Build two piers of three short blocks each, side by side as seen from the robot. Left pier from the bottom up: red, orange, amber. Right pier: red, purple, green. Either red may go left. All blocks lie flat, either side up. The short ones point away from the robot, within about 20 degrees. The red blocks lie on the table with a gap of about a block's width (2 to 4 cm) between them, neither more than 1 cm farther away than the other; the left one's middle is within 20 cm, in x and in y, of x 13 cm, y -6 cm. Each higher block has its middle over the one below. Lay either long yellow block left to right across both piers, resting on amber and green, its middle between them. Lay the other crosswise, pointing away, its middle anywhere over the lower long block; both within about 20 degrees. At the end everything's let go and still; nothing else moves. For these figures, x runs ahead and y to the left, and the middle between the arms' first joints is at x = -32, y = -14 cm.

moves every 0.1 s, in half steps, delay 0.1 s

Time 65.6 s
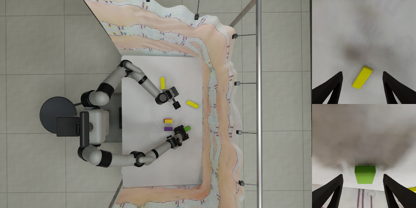C589 R550996201544587521456501590059e469897170 L520975266500600500413500450060e451901302

R500504510502498500460
R500498506502498500460
R502498498500500498473
R502498498500500498474
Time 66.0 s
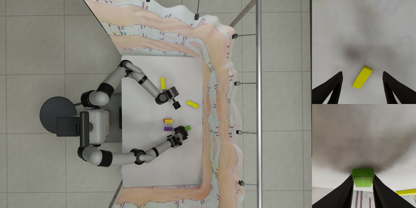C589 R550997203543587522455500589027e469898172 L520975266500600500413500450060e451901302

R502498498500500498474
R502484500
R500468500
R492458492498516500490
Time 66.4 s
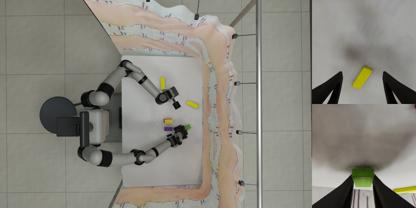C589 R549994206544587524454498589027e468896168 L520975266500600500413500450060e451901302

R482456484496534500490
R462462484496540502490
R452464482496540502490
R472478480498524500490
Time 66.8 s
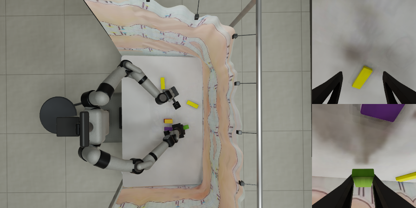C589 R543986206548587511479499598027e467890158 L520975266500600500413500450060e451901302

R492494480498506500490
R502502482
R500502488
R500502492
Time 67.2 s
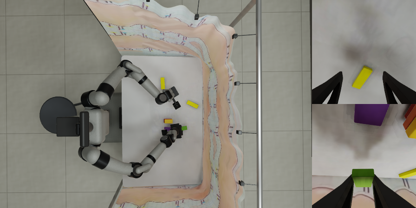C589 R542985205548587510482498598027e466888155 L520975266500600500413500450060e451901302

R498502492
R498502492
R500500494
hold
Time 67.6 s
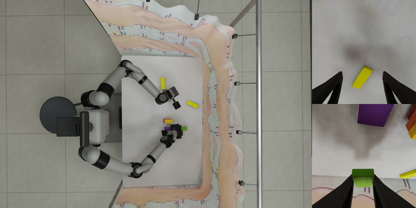C589 R542985204548587510482499598027e465888154 L520975266500600500413500450060e451901302

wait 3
R476494500500506500490
R452486502500510500490
R432488506500512500490
R432490504500514498490
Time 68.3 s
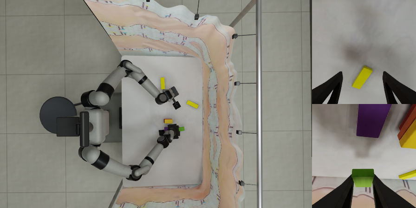C589 R534983205549587507486500599027e463886149 L520975266500600500413500450060e451901302

R440496500500512500490
R444502498500510502490
R450504500500512500490
R450506504500510500490
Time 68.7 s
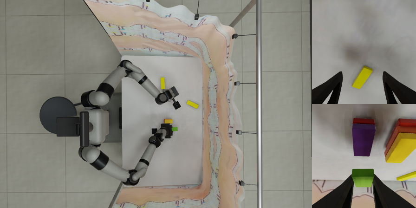C589 R522983204550587503494500600027e460884144 L520975266500600500413500450060e451901302

R462506506500508502490
R478514502
R484520502
R484524502502504502490
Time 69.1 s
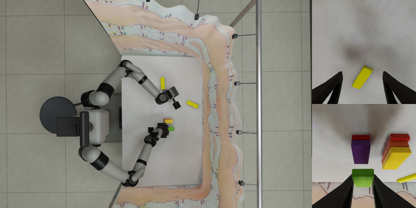C589 R517985205549587501497500600027e459885143 L520975266500600500413500450060e451901302

R488518504
R496512504
R498512502
R498514502
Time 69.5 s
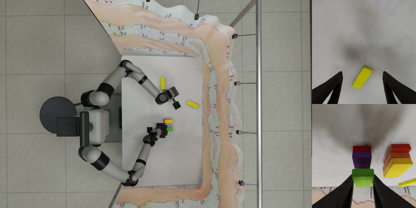C589 R516988203549587501499500600027e459887143 L520975266500600500413500450060e451901302

R498514504
R498514508
R498510512
R498506510
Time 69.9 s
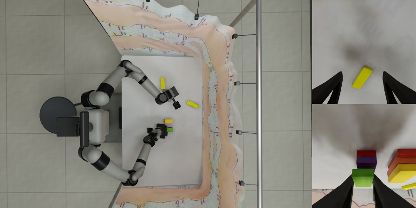C589 R516990203549587500500500600027e459888143 L520975266500600500413500450060e451901302

R498502510
R498502508
R498502510
R498502508
R498500508
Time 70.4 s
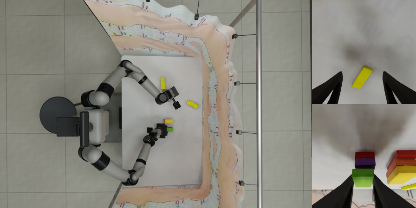C589 R516991204549587501499500600027e459888143 L520975266500600500413500450060e451901302

hold
hold
hold
hold
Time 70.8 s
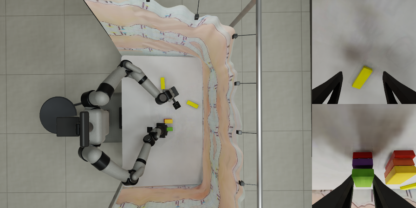C589 R516991204549587501499500600027e459888144 L520975266500600500413500450060e451901302

hold
R500500500500500500518
R500500500500500500518
R500500500500500500516
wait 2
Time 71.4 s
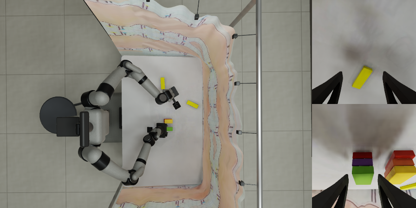C589 R516991204549587501499500600043e459888144 L520975266500600500413500450060e451903302

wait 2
R500484500 L522508492492490492500
R500470500 L544516484484480484500
R492458484500500508500 L550526478482476482500
R490454462498502516500 L542536472480476484500
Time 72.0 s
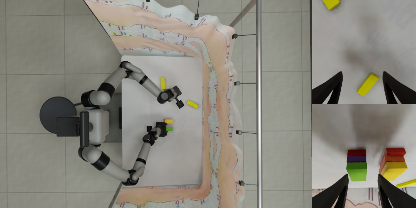C589 R514987206547588503498498600043e458885142 L529975265512599493420505440060e450909299

R486458438496502522500 L542536470478476484500
R484458436498502524500 L546532470478476484500
R480462434500500524500 L548532468480478482500
R478466432502500524500 L548530466480478482500
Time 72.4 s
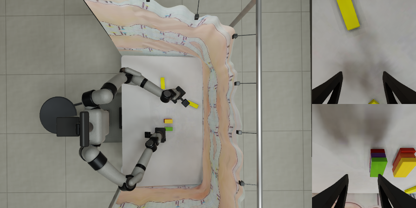C589 R509981193530595500498501600043e455876138 L539980261527595483433505426060e448923291

R478470432502502526500 L548530470480476482500
R484472434500502522500 L546528474480478482500
R494480452500502512500 L528520478486486488500
R494484464500502512500 L522518482490490492500
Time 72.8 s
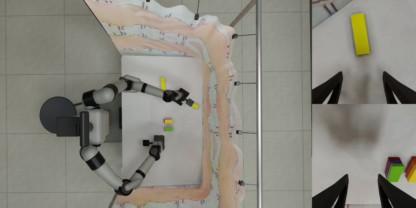C589 R505977182516599500498501600043e452871135 L548985256540588476444503417060e447932281

R490486468500502514500 L528514488490488490500
R496486466500502510500 L526514490492488490500
R496486470502502508500 L518514488494490492500
R498488478502502506500 L512510490494494494500
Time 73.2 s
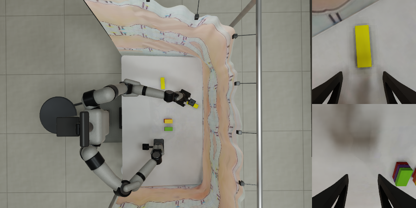C589 R502976177507600500498501600043e451869134 L553987254548584474451501413060e447935275

R500490482500502504500 L510510494496496496500
R500492486502500504500 L508512496
R498494484502500504500 L506512496
R500494484500502504500 L508508498500498498500
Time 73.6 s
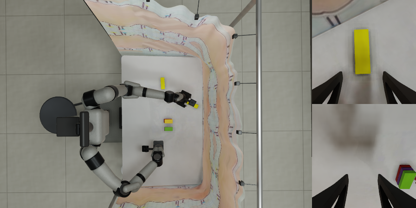C589 R501976175504600500498500600043e450869134 L554990253549583473452500412060e447936272

R500494484 L510508500
R500494486500502504500 L510508498500496498500
R500496488 L508504498
R502494492 L508498498
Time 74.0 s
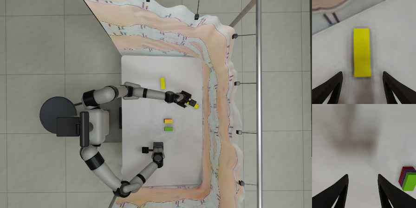C589 R500976172501600499498501600043e450869133 L555992252550583474454499411060e448936271

R502494496 L506496502
R502494496 L504498504
R502494496 L504496504
R502494496 L504496504
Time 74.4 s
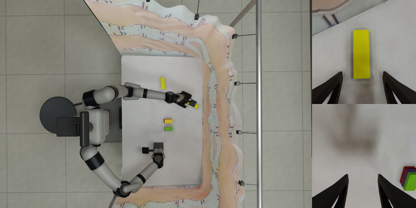C589 R500976172501600499498501600043e450869133 L555992252550583474454499411060e448935270

R502496498
hold
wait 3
L510514494500498498500
L520528488500496498500
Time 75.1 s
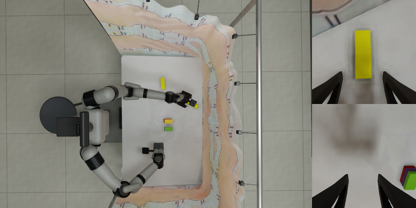C589 R501975172501600500499500600043e450869133 L557992253552582475455501411060e449935269

L518534484
L516526484
L512508492498500500460
L504500496498500500460
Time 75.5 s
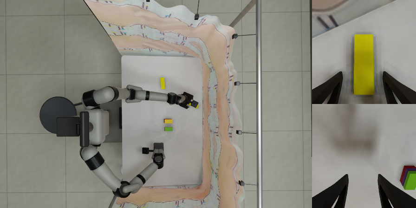C589 R501975172501600500499500600043e450868133 L560997251552582475456500410045e452933266

L500502500500500502460
L498504500500500502473
L496504500500500502473
L496504500500500500473
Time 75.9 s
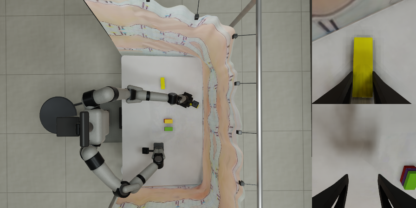C589 R501975172501600500499500600043e450868133 L561997251552582475456500410028e453932265

L496488500
L496472500
L488460492500516502490
L478458480498534502490
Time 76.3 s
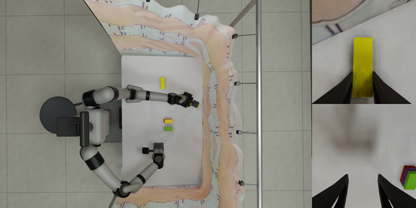C589 R501975172501600500499500600043e450868133 L560992250551582473453501412028e452933268

L464458474500540502490
L458456474502538500490
L472476480500522502490
L488496498500506504490
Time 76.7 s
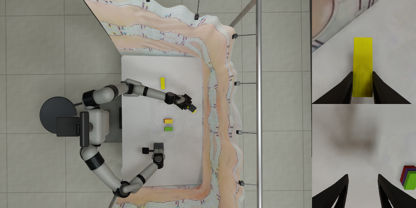C589 R501975172501600500499500600043e450868133 L554983243544581462432502426028e449932276

L492506504
L494504502
L496502500
L496502498
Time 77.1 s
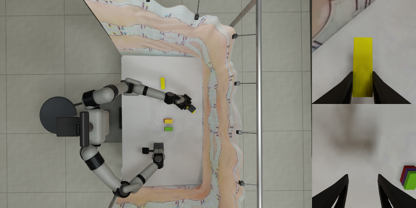C589 R501975172501600500499500600043e450868133 L554983244543582462432501426028e449932278

hold
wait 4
L478494482500514500490
L458486464500528500490
L446488454500536498490
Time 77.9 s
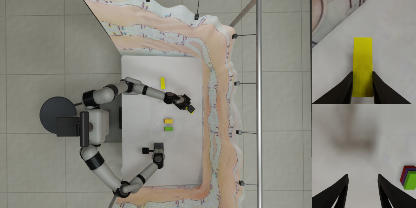C589 R501975172501600500499500600043e450868133 L550982240538582458426500433028e448931280

L444496458500536498490
L462504476500522500490
L462502472500524500490
L450498458500532500490
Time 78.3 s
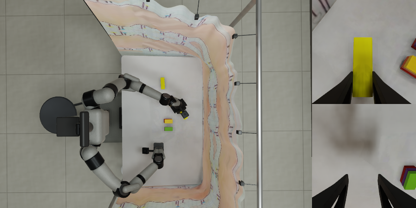C589 R501975172501600500499500600043e450868133 L541982234529582451414500449028e445931286

L462498466500524500490
L464498470500524498490
L454498462500532496490
L464500468500526498490
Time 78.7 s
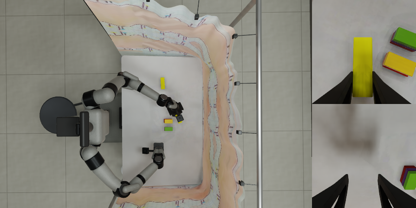C589 R501975172501600500499500600043e450868133 L531982226518582446405499468028e443929289

L466502470500524498490
L462498468500528496490
L464502470500524498490
L472506476500520498490
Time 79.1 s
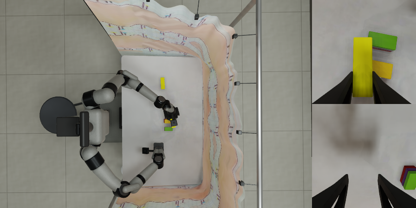C589 R501975172501600500499500600043e450868133 L523983219508582443401498484028e443928291

L476508480500520498490
L478506480500518498490
L482508484502514498490
L488506488502510498490
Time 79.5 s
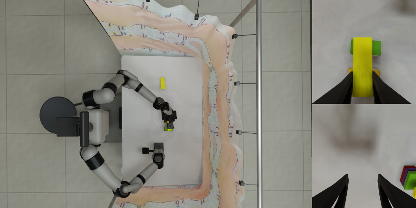C589 R501975172501600500499500600043e450868133 L518984215502582443400499495028e443928291

L494508492500508498490
L500510496
L500512496
L500510494
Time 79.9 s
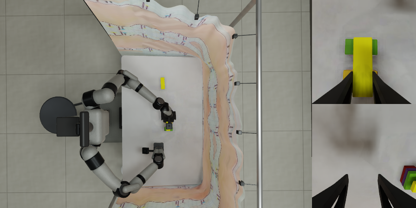C589 R501975172501600500499500600043e450868133 L518986216500582443400499498028e443928291

L500510492
L500510492
L498508490
L500504490
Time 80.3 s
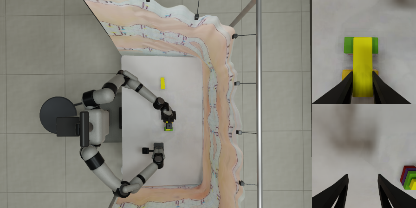C589 R501975172501600500499500600043e450868133 L518988216500582443400499498028e443928291

L500500490
L502500492
L500500492
L500498492
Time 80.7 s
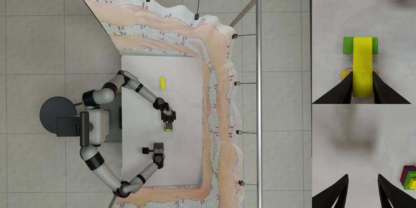C589 R501975172501600500499500600043e450868133 L518988215500582443400499499028e443928291

L500500494
hold
hold
hold
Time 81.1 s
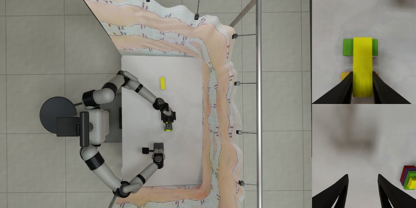C589 R501975172501600500499500600043e450868133 L517988215500582443400499499028e443929290

hold
L502500500500502500517
L500500500500502500517
L500500502500500500515
hold
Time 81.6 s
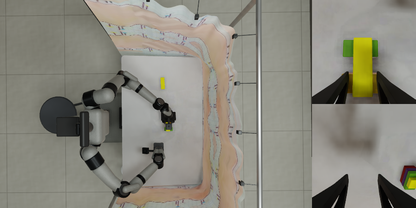C589 R501975172501600500499500600043e450868133 L518988214500582443400500499043e443929290

hold
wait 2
L500478506
L500458510504500500500
L496464536510500502505
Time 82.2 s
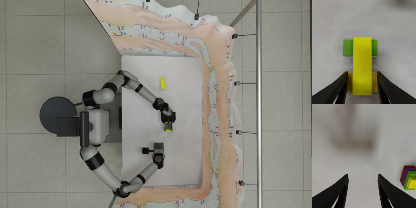C589 R501975172501600500499500600043e450868133 L517985215501582443400500499043e443927292

L494478562516500502505
L490496570516498502500
L488500570516498502505
L488500572516498502505
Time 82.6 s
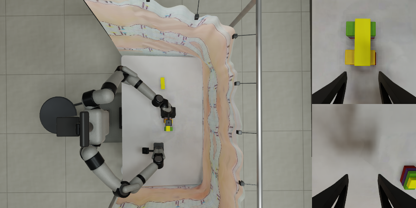C589 R501975172501600500499500600043e450868133 L516982227501588452400501498049e442922299

L490500570516498502500
L490502572518498502500
L489500574518500502500
L491500574516500502500
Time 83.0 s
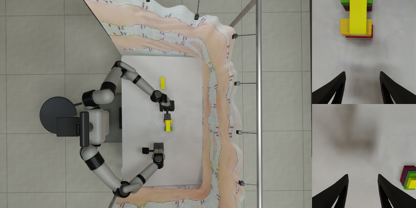C589 R501975172501600500499500600043e450868133 L514982241501593462400500498051e439916305

L491502574518498502508
L491504576518498500508
L494502570516500500500
L491504574518500502500
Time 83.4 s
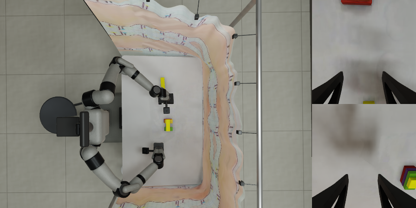C589 R501975172501600500499500600043e450868133 L513983256501596473400500496058e437911310

L491502574518500502500
L492502570516500500500
L490506572516500500500
L490508572518500500500
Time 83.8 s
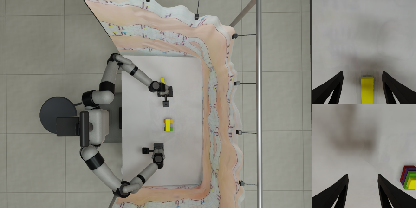C589 R501975172501600500499500600043e450868133 L511984270500599485400500495058e435906314

L490506570518498500500
L496502540510500500500
L498504534508500500500
L496506534508500500500
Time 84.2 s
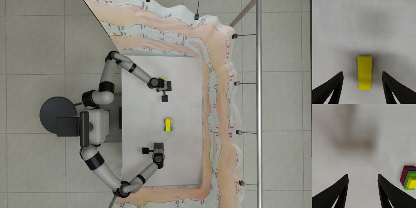C589 R501975172501600500499500600043e450868133 L510985279500600493400500495058e433902316

L494506540508500502500
L496506534508500500500
L498504526506500500500
L498504518
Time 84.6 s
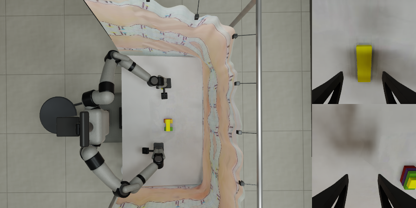C589 R501975172501600500499500600043e450868133 L509986285499600498400499495058e432901317

L500508512504500500500
L500510508
L500512504
L502510500
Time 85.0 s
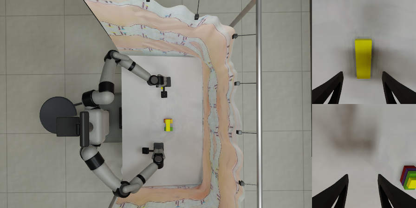C589 R501975172501600500499500600043e450868133 L509987288499600500400499495058e432901317

L502512498
L500512498
L500508498
L502504498
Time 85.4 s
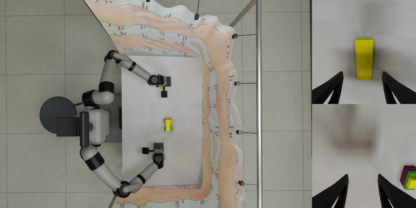C589 R501975172501600500499500600043e450868133 L509989288499600500400499494058e432902317

L502502496
L502502496
L502502496
L502502496
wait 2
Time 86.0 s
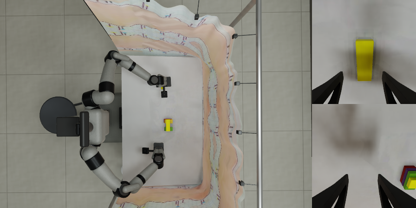C589 R501975172501600500499500600043e450868133 L509989288500600500400500495058e432903316

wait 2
L498516500
L494530500
L492534498
L494528498
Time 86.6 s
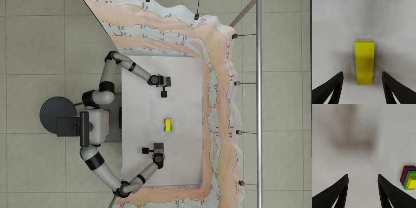C589 R501975172501600500499500600043e450868133 L508994288500600500400500495058e432904316

L498522498
L500522498
L500514498500500500460
L498504498500500500460
